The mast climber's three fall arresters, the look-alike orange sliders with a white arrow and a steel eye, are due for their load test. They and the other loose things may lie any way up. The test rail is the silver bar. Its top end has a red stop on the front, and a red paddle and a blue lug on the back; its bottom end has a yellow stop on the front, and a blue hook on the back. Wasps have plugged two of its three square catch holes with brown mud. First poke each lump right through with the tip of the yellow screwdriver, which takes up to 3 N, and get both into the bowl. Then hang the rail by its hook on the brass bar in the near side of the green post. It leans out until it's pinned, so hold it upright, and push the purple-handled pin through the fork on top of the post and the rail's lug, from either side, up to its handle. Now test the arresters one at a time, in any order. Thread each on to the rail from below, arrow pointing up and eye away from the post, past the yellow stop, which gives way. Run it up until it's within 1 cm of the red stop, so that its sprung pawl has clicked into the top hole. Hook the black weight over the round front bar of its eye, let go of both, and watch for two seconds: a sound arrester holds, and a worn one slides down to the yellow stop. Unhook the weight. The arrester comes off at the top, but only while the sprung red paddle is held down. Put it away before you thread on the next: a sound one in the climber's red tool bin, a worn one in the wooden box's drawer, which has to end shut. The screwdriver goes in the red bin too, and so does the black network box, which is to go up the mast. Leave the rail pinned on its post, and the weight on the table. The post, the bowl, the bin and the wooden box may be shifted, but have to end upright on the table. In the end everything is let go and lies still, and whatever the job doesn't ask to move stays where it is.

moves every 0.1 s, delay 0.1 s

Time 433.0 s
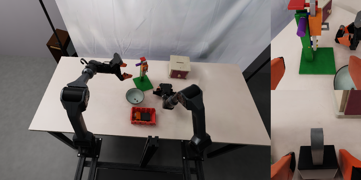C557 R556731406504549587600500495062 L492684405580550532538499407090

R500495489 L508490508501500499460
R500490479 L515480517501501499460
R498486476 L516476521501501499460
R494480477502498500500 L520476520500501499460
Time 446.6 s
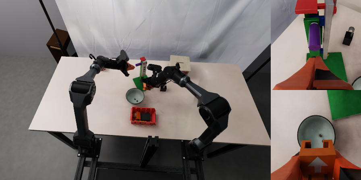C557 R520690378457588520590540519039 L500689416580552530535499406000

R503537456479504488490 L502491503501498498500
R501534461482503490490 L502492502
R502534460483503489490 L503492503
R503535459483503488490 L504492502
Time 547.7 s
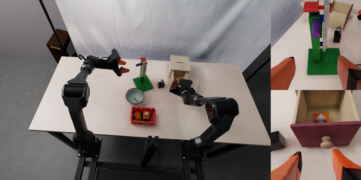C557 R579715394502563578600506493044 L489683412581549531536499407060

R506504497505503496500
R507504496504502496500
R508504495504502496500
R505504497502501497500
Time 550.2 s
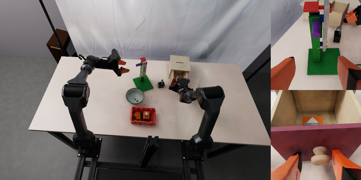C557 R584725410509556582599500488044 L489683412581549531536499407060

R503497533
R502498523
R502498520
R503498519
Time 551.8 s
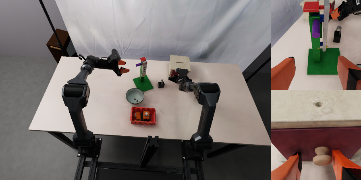C557 R585725428508557582599500490044 L489683412581549531536499407060

R503497504
R503497504
R503497504
R503498503
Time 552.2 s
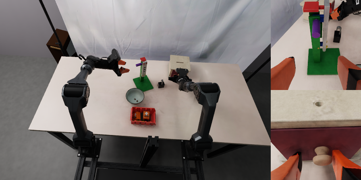C557 R585725429508557581599500490044 L489683412581549531536499407060

R502498502
R502498502
R502498501
R502498501
R502498501
R502498501
R501498501
hold
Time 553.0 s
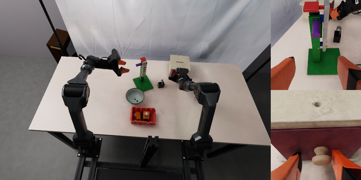C557 R586725429508558581599500490044 L489683412581549531536499407060

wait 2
R499491488
R498484477
R496479467
R494479464
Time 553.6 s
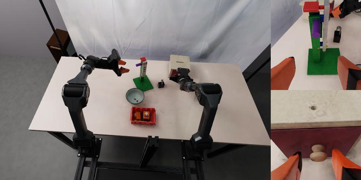C557 R587721426509557582599501489044 L489683412581549531536499407060

R492485470
R492490476
R492496485
R492500490
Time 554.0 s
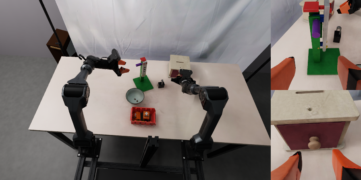C557 R587715418510556582599501488044 L489683412581549531536499407060

R492503493
R493503493
R493503494
R493503494
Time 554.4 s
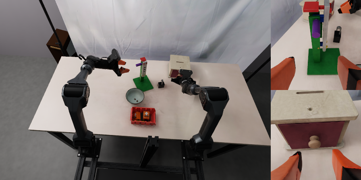C557 R586715418510556582599501488044 L489683412581549531536499407060

R494502495
R496501497
R498500499
hold
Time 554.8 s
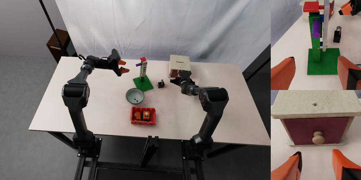C557 R584716416509557582599500489044 L489683412581549531536499407060

hold
hold
hold
hold
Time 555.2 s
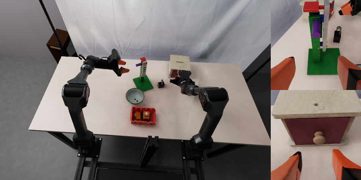C557 R584716416508557582599500490044 L489683412581549531536499407060

hold
hold
hold
hold
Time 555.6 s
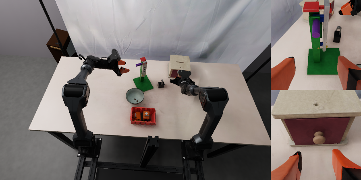C557 R584716416508557582599500489044 L489683412581549531536499407060

hold
hold
hold
hold
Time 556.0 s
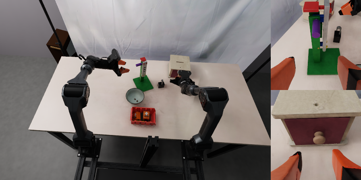C557 R584716416508557582599500489044 L489683412581549531536499407060

done
